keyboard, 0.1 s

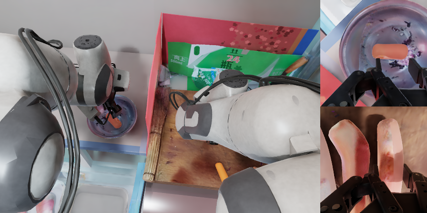R 179 824 379, 0 100 1, -13 1 -99, 39. L -182 787 460, -1 100 -1, -67 0 74, 47. Camera 882, 0 85 52, 100 0 0

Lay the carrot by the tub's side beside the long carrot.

R> x39
